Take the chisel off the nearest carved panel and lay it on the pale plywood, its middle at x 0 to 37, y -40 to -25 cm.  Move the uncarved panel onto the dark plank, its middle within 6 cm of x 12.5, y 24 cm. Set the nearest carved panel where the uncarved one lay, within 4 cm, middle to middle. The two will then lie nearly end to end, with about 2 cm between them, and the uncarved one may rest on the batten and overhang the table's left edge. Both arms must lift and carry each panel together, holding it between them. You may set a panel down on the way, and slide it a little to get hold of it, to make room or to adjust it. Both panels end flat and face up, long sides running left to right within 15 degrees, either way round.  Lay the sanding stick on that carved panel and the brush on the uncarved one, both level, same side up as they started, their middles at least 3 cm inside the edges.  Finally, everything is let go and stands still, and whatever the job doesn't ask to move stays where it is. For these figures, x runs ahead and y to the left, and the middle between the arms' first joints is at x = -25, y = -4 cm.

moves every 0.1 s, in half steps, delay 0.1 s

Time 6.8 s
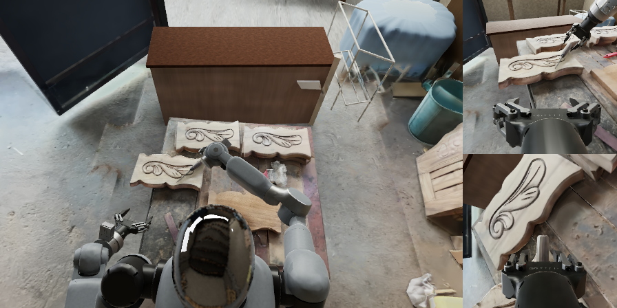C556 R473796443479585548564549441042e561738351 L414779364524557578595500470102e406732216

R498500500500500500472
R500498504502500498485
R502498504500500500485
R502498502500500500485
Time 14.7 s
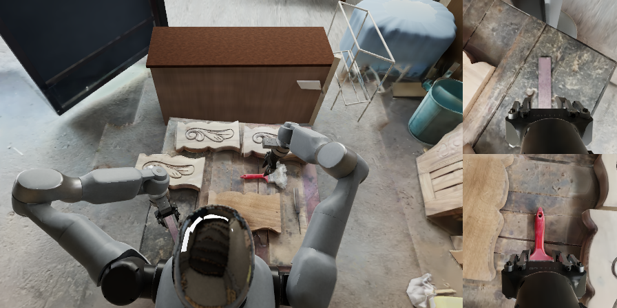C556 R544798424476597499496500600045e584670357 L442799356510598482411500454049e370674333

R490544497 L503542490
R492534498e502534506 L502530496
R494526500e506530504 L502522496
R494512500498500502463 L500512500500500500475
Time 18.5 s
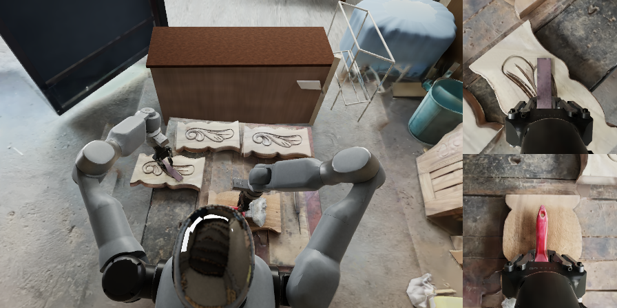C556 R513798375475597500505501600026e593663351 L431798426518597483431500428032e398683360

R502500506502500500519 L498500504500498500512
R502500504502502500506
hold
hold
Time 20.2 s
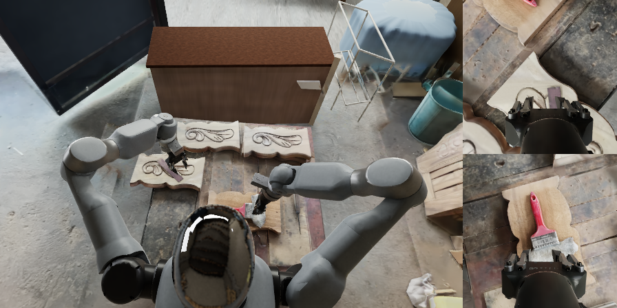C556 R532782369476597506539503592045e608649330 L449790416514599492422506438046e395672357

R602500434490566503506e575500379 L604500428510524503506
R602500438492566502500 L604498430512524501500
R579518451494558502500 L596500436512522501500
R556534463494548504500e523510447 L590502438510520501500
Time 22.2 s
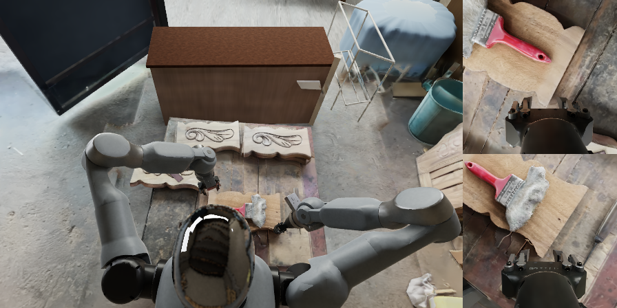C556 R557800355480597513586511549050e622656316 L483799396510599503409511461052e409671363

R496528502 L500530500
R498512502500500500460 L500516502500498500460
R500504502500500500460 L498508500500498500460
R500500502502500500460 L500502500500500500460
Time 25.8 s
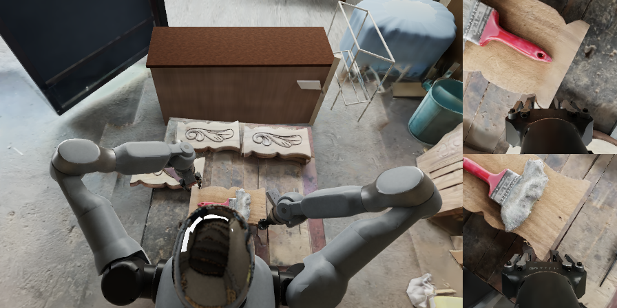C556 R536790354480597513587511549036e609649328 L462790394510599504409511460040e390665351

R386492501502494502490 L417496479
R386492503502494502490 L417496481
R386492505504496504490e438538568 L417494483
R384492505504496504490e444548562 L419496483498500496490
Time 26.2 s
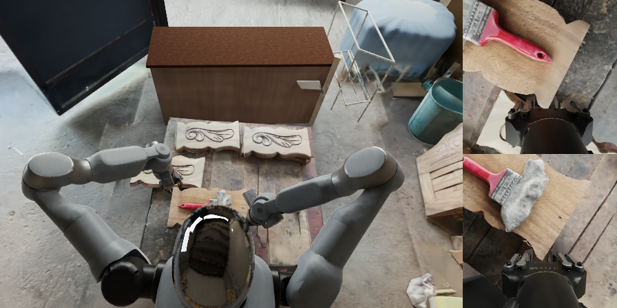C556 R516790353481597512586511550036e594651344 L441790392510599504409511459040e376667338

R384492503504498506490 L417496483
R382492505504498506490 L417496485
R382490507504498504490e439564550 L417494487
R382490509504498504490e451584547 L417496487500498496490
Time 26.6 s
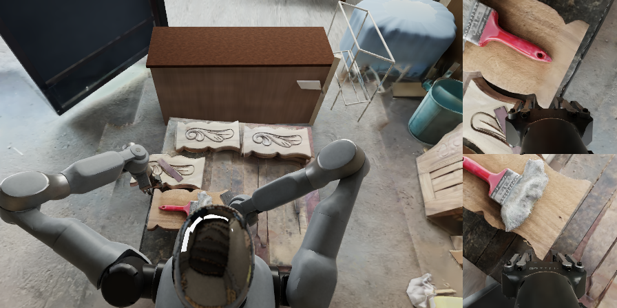C556 R496790351481597512586510551035e580660355 L421790389510599503409510459040e365671324

R380492505500498508490 L417498487
R380494505502498506490 L417500489
R408520510504500506490e452594529 L448526495
R437548512504500506490e483624521 L476556495
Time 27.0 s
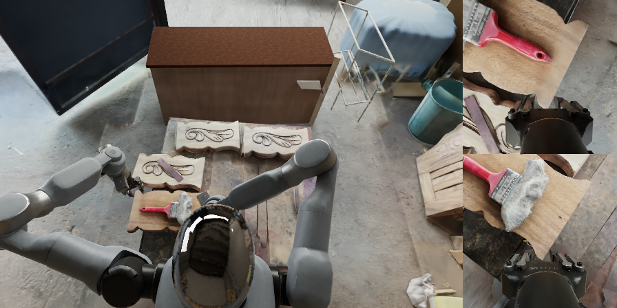C556 R476791350481597512585510552035e568673363 L401791388509599504410510458040e358677312

R464552504 L505556490496500494490
R477536509 L515542491498500494490
R485522515e516570495 L524526499500502494490
R485514511e524578493 L524520495498502494490
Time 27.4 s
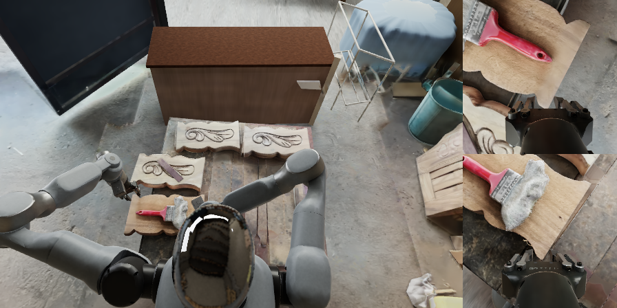C556 R472802350480597512585510552034e566690365 L396802388509600504410510457040e359678314

R488506505500502504519 L512506499500502498515
R494500504500500502519 L498498504502500500515
R496496506500500500517e510524495 L500498500502500500513
R502500502500500498506e510522495 L498498500500500500505
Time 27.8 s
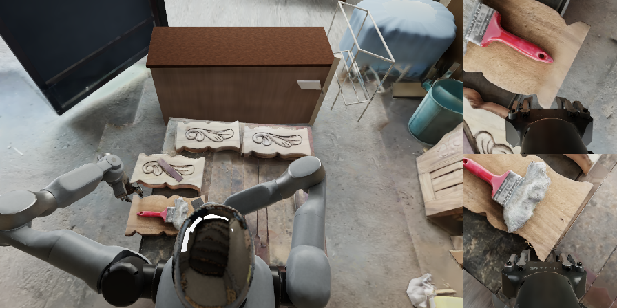C556 R471804351479597512585511552048e569699364 L397803388510599504410510458051e359678315

hold
hold
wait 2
R508472498 L496472502
R514446493 L494446502
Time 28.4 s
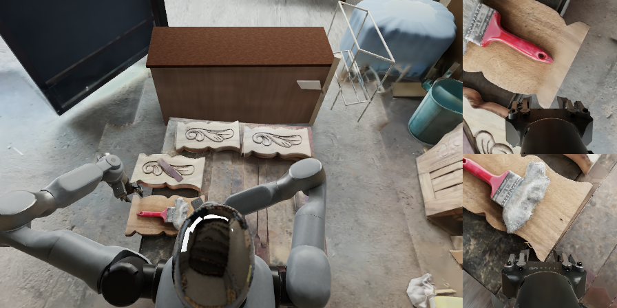C556 R471803350480597512585511552051e570701364 L397802388510599503410510458054e359678314

R515412509e541484489 L496442536504500502500
R517394523e549480487 L496450562506500502500
R504418568506504506500 L492464591508500504500
R496448606515506509500 L488478603508500504500
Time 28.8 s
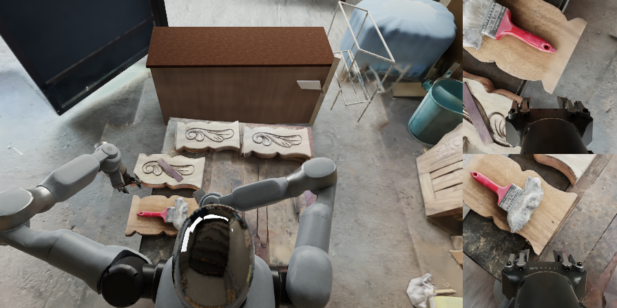C556 R474787353480597512585511552051e577697362 L396792396509599506410511458054e361675316

R498480626512510507500 L489492609506500504500
R496494628510510505500e514518493 L485498613506498504500e557478587
R494500633512510505500e506526496 L485500613506498504505e561486586
R492502627510510507500 L481500611506498506505
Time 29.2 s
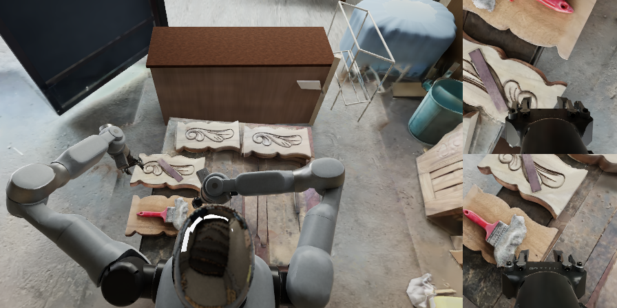C556 R473782378476594522586511549051e581696361 L396790419508599511409511460055e371671333

R489526613506508506500 L482504605506498506500
R484550601506506502500 L486502603508498504500
R484560561 L487506579506498502500
R488556531 L485512555
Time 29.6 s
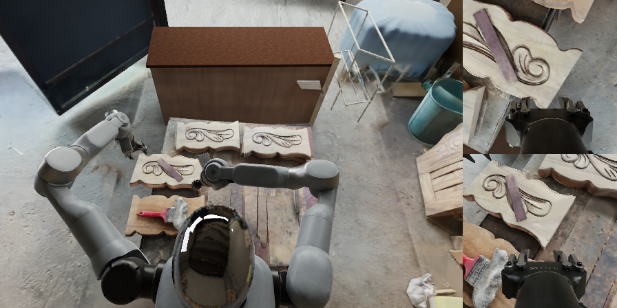C556 R470788400473592529588511546051e578701362 L395791439505599515409511460058e382673347

R495534510 L488510527
R502514502 L493502510
hold
hold
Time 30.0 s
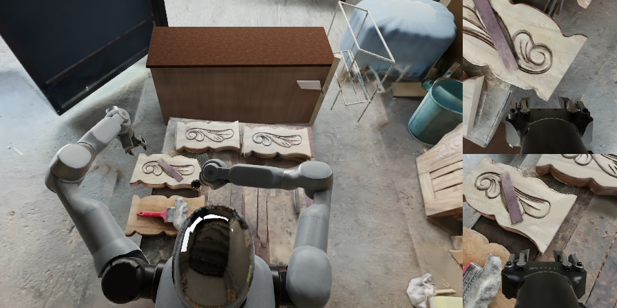C556 R468793403474592529588511546051e575704362 L393792444505599516409511460058e386676351

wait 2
R494520502 L502520502
R488538507 L502540506
R489548509 L498550506
R489546511 L496546508
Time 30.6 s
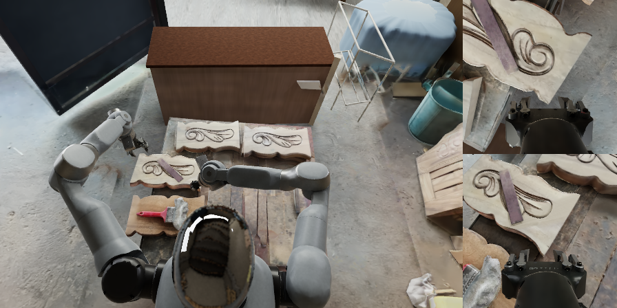C556 R467798403474592529588510546051e573706362 L394797445505599516409511460058e387678352

R493536510e482502505 L496534508
R494526506e484494505 L496524506
R498512506500500500460 L496512502502498502460e510498507
R500502504500500500460 L498504500500498502460e508492506
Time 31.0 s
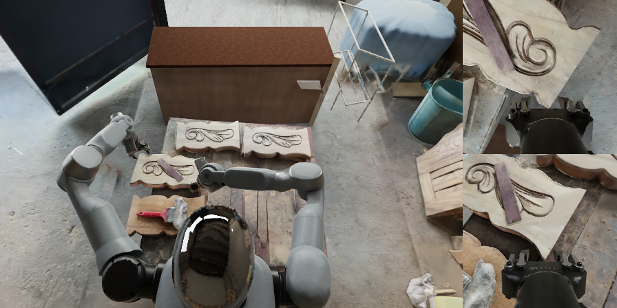C556 R465804405474592529588510546046e569707363 L393803447505599517409511459053e390682355

R498498500500500502460 L502500496498500500460
R494498498500500502465 L506502498500502498460
R494498498500500502465 L506502498500502498460
R494498498500500502465 L508502498500500498460
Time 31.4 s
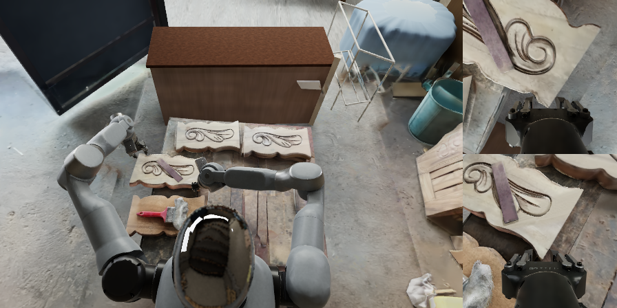C556 R466805406474592529588510546036e570707363 L392803447504598517409510459045e390682355

R492496500 L514502495
R488492501 L520504493498502496490
R486490501 L526504492496504494490
R484488503500498504490 L532506492496504494490
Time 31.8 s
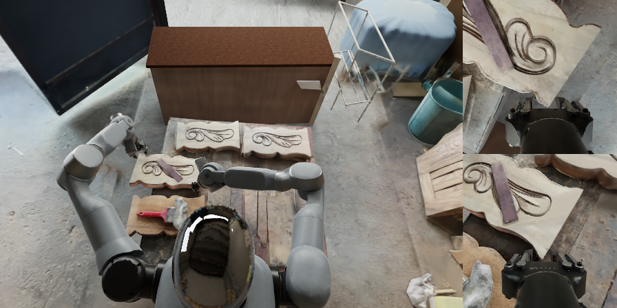C556 R466805405475592529588510546036e569707363 L392803447503599517409510459045e390682355

R484482503 L532500494498504494490
R484476503e496478504 L532494494498504494490
R484462503e498470506 L532478494498504494490e506472502
R483448509504500506490 L528464498500502494490e506464498
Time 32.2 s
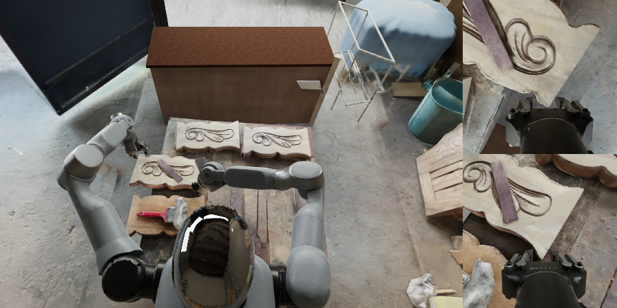C556 R466804404474593527588511546036e569706363 L392803446503599515409509459044e390681355

R483456511504500506490 L530474502502502494490
R483472509 L530492500500502494490
R482480507 L528502494498502494490
R482478507 L528500496500502494490
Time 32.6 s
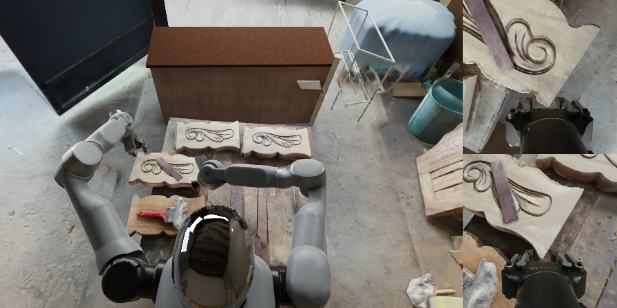C556 R466800405474593528588511546035e570703364 L393799446503599516409510459044e391677355

R482478507 L528500498500504494490
R481480509 L528500498500504494490
R481478509 L528500498500502494490
R481478509 L528500498498502494490
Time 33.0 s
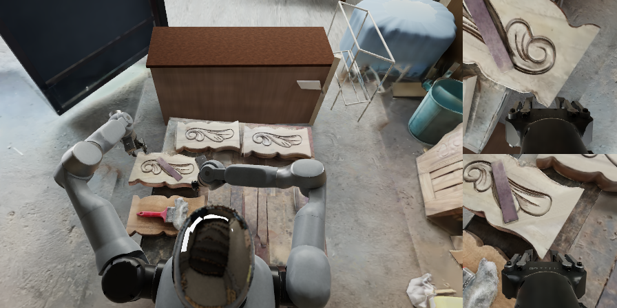C556 R466800404474593527588511546035e570703364 L393799446503599516409510459044e391677355

R481478509 L528500498498502494490
R481478509 L528500498500504494490
R481478509 L528500498500504494490
R483478511 L528500498500502494490
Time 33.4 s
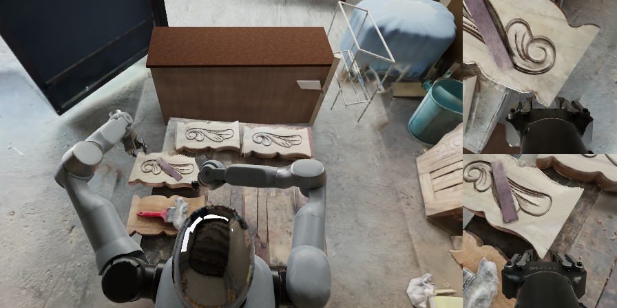C556 R466800404474593527588511546035e570703364 L393799446503599516409510459044e391677355

R483478511 L528500498500502494490
R483456509 L528476498500502494490
R485432509 L528450498500502494490
R502406504504500504490 L544426493500502494490
R518398495504500504490 L559418484500502494490
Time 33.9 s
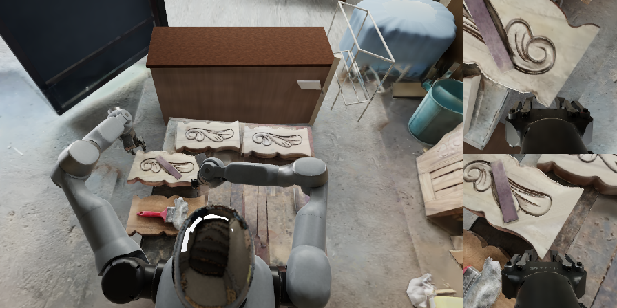C556 R467794404474593527588511546035e572700363 L393792445503599516409509459044e390673353

R541416483504500504490 L583436473500504494490
R558438472504500506490 L600458462500504494490
R570462464 L611484453500506494490
R572474462 L613496451500506494490
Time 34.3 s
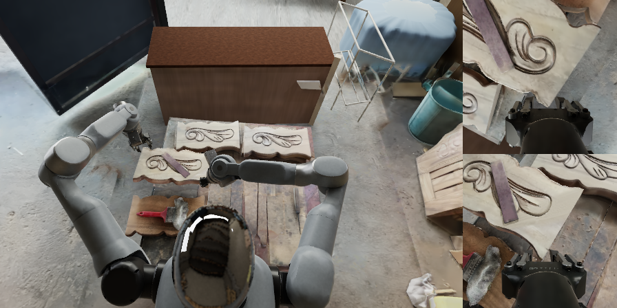C556 R479783399474593528588511546035e585692359 L406781441503599516409510459044e388664349

R574482461e578476457 L613502447498504494490
R574484463e577474451 L615498449498504494490
R576484467504502502490 L615496453500506494490
R576484465 L615496453500506496490
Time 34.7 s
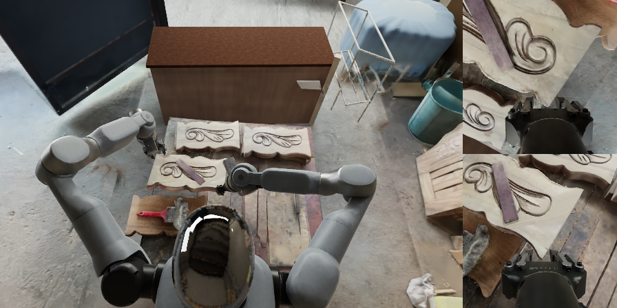C556 R496782390474593528588511545035e602689349 L423781432504599516409510459044e389659348

R576484465 L615496449498506496490
R576484465 L615494449498506494490
R576486465 L615496449498504494490
R576486463 L615496447498504496490
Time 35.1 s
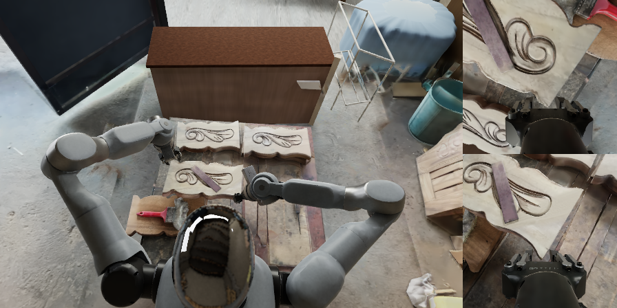C556 R514782381475593528589511545035e617688335 L441781423504599516409510459044e394656350

R576486463e562484402 L613494449500506496490
R574486463e556484396 L613494449500506494490
R576486461 L613496447498506494490
R576486461 L613496447498506494490
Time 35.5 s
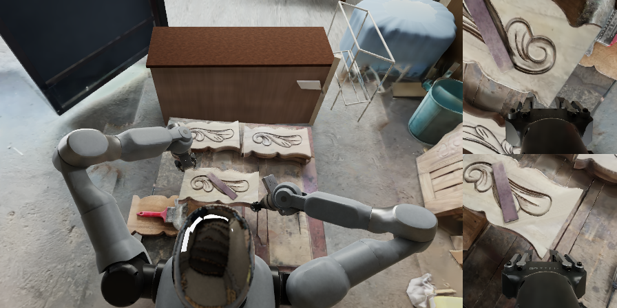C556 R532782372475593528589511545034e630686314 L459781415504599516409510460044e402654354

R574486461504502504490 L611496447500506496490
R574488461 L611496447500506496490
R572492462 L609502447498506494490e548512525
R574496461 L611508447498504494490e550520527
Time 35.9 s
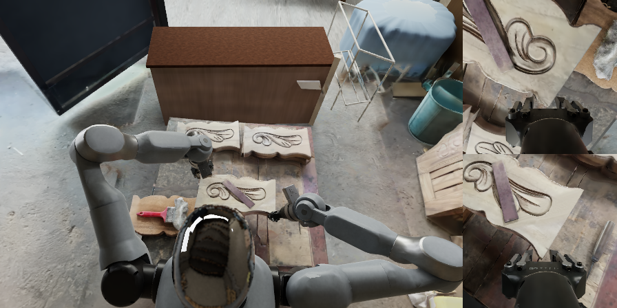C556 R550782363475593528589510544034e636683291 L477781407504599517409510461044e411653358

R556524471504502506490e501472420 L593538454498504494490
R538552474504502508490e499482454 L578562459498506492490
R513566487505502510490e501512488 L552572471496506492490
R494562498500502506490 L535566484498506494490
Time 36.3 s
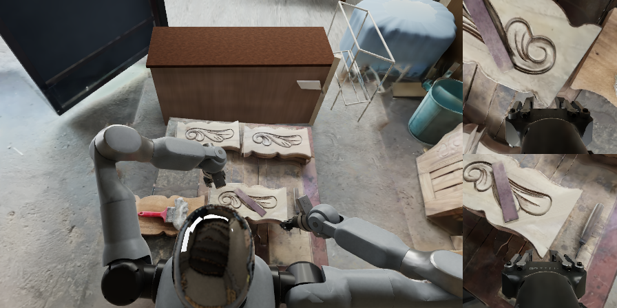C556 R562791357476593529589509544033e636677282 L489791401504599516409510461044e419660363

R483540511502500506490 L524550495
R483528511504500506490e490466565 L524538495e501542512
R483514511504500506490e488460559 L526524494e496536508
R484508507 L525516490498502494490
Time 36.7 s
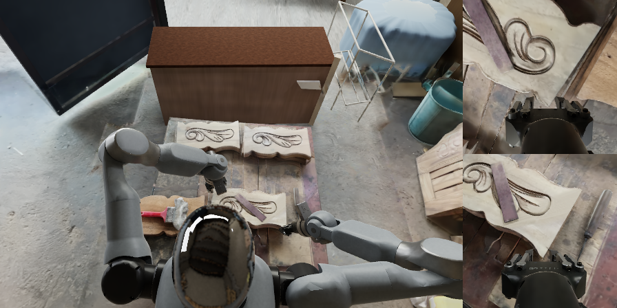C556 R562802357476593528590510543033e636676289 L489802400504599516408510462044e422667366

R490504505502498504522 L518504497500502496517
R498500502502498502522 L508502500502500498517
R498496502502500500519e496490506 L508498500502500498515
R502500498500502500507e496490508 L500498502502500500505
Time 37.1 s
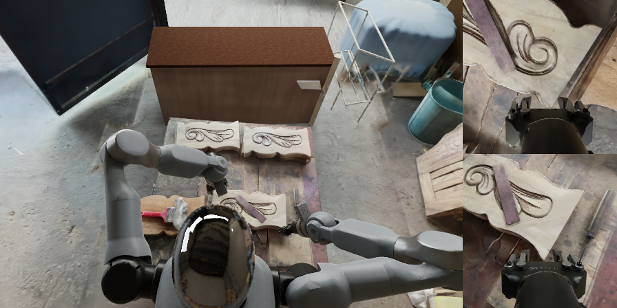C556 R562803357475592529589511544050e635674293 L491803399505599516408511461057e421669367

L498500504
L498500504
L498500504
L498500506
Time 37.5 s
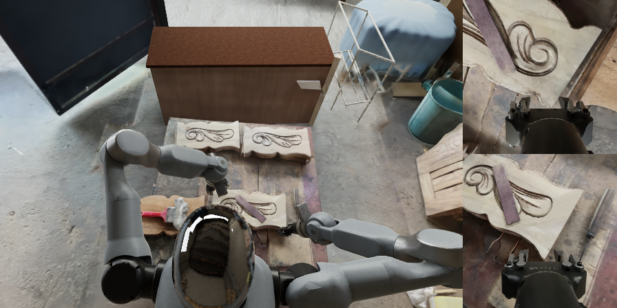C556 R562803357474592529589511544053e635673293 L491803399505599516408511462060e421669367

L498500504
L498500504
L498500504
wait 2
R502478500 L498476498
R502456500 L496454494
R494428504 L497426488
R494412504e477410483 L499414482
R496424506e464390508 L501426486
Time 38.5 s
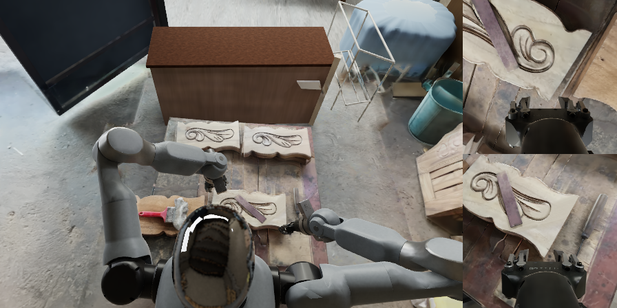C556 R562793357474592528590512543053e634669287 L489792399505598517409511461060e418663364

R506446502 L501448488
R502474498 L499476488
R500492498e490480507 L502492494
R498500496e493486510 L500500494
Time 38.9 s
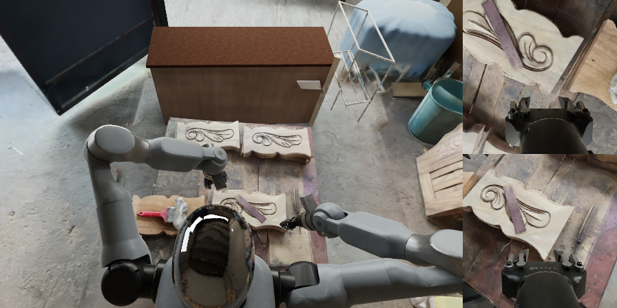C556 R562783358475592530589511543053e630655287 L490783397505598517408512462060e415657361

R500502496
hold
hold
hold
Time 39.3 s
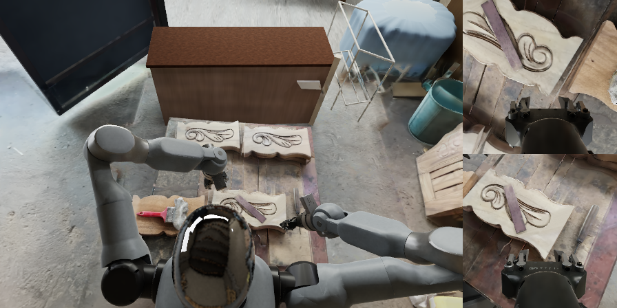C556 R562784357475592529589511543053e629653288 L490783397505598517408512462060e415657361

hold
hold
hold
hold
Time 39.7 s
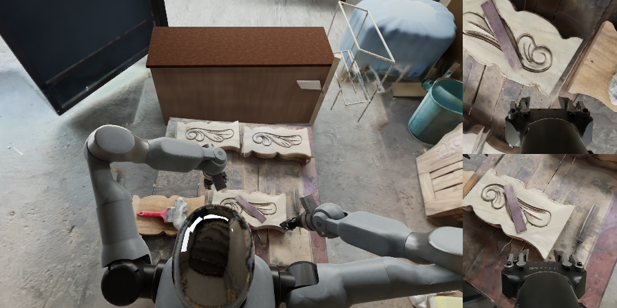C556 R562784357475592529589511544053e629653288 L489783397505598517408511462060e415657361

hold
hold
hold
hold
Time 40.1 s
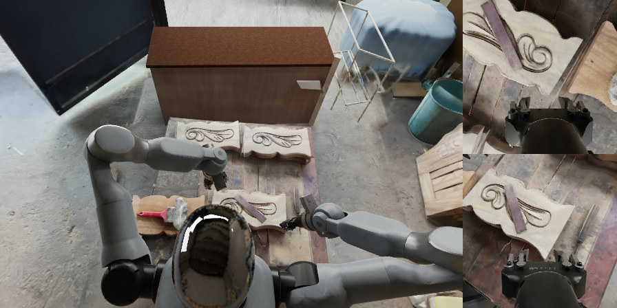C556 R562784357475592529589511544053e629653288 L490783397505598517408511462060e415657361

hold
hold
hold
hold
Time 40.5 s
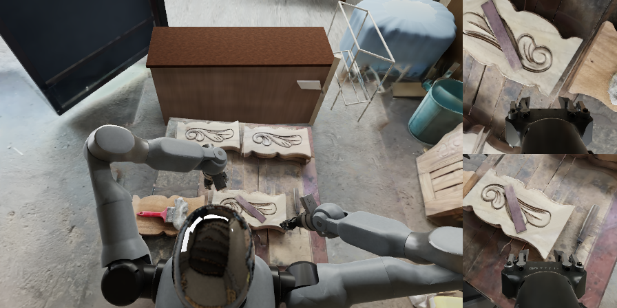C556 R562784357475592529589511544053e629653288 L490783397505598517408511462060e415657361

done
